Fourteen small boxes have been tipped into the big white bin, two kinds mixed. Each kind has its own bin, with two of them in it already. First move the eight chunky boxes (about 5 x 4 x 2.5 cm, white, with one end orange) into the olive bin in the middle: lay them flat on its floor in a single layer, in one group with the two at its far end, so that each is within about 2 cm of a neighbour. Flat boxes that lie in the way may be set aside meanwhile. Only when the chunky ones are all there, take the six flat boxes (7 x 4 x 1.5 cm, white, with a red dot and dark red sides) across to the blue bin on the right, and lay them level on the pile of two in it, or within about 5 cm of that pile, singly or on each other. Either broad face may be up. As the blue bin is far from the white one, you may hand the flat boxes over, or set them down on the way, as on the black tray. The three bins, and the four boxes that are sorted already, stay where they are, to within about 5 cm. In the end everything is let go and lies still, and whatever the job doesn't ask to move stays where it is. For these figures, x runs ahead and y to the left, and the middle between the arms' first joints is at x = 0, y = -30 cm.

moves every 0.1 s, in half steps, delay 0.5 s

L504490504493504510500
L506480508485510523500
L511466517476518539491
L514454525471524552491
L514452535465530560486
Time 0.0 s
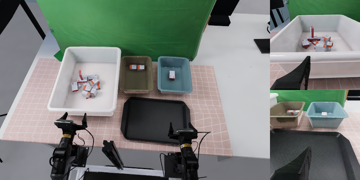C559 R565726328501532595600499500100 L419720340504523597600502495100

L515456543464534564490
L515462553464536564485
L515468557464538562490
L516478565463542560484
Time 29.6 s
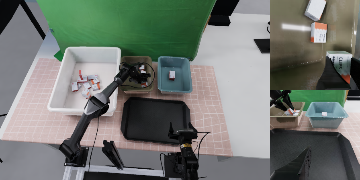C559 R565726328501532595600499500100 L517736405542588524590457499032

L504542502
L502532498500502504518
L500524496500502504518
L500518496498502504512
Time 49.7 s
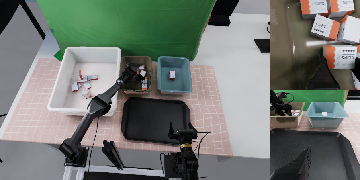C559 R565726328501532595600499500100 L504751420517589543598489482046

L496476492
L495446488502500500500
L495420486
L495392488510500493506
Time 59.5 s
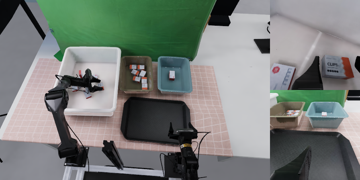C559 R565726328501532595600499500100 L442750407583552521533485407069

L506450466485504547500
L508464469490512563500
L503470480498516574500
L486474499505512580500
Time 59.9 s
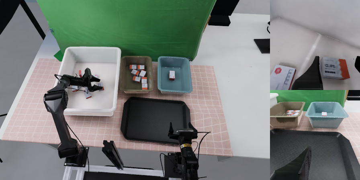C559 R565726328501532595600499500100 L442744405581554523536485408069

L475478514509506582500
L468480528508494576500
L464480536510486568500
L470502530509486546500
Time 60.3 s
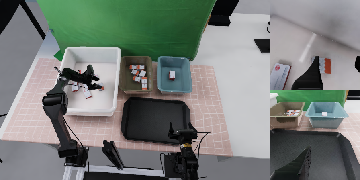C559 R565726328501532595600499500100 L443737401567573515534488407069

L479530519504490526500
L487534511501496512500
L490524509502498506500
L492514504
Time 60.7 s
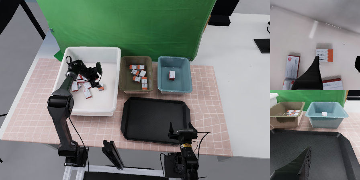C559 R565726328501532595600499500100 L441732403527595516531508405069

L492510504
L494508504
L494506504
L494504502
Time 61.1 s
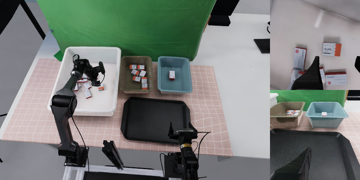C559 R565726328501532595600499500100 L439734405517597517533511406069

L496504502
hold
hold
hold
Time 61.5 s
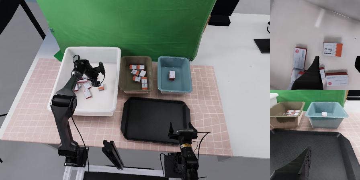C559 R565726328501532595600499500100 L439735405516597518533512406069

hold
L504518500492504502500
L508538500486506505500
L512562499478508505500
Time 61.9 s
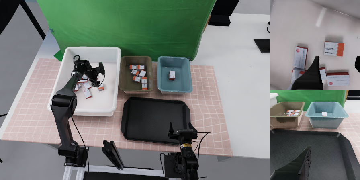C559 R565726328501532595600499500100 L438736405515597519533513407069

L512574497474510506500
L508570498480506505500
L506560500488504503500
L504542502
L504530504
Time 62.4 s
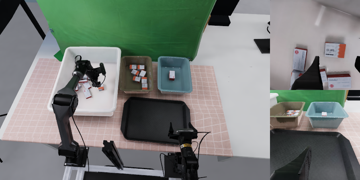C559 R565726328501532595600499500100 L439740406514598515532510406069

L502520502500502500465
L502514500500502500465
L502508498498502500479
L502508498498502500489
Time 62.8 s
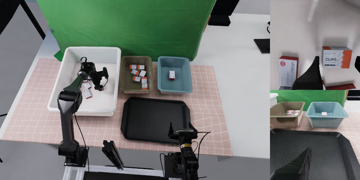C559 R565726328501532595600499500100 L440752405512599504530500405069

L502492498498502500489
L502474498498502500489
L506444502508504498490
L510414507518504497490
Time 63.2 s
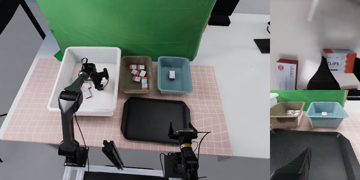C559 R565726328501532595600499500100 L440754406512599505530501405046

L531380524534508496490
L550360537544510497490
L571350544550514497490
L583340549556514495490
L599344548554516493490
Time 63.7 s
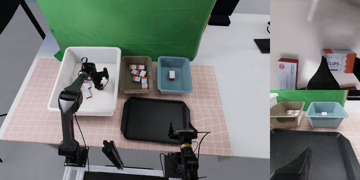C559 R565726328501532595600499500100 L441751406512599506529502404046

L613350547552516493490
L631382542544516495490
L646412535536516498490
L632500524514514503490
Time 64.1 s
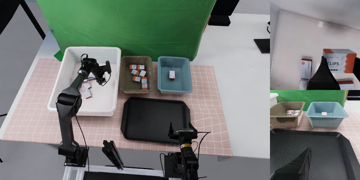C559 R565726328501532595600499500100 L449732411514596525523521405046

L611574514497512510490
L572618504485508515490
L548630499481504515490
L524600501488500509490
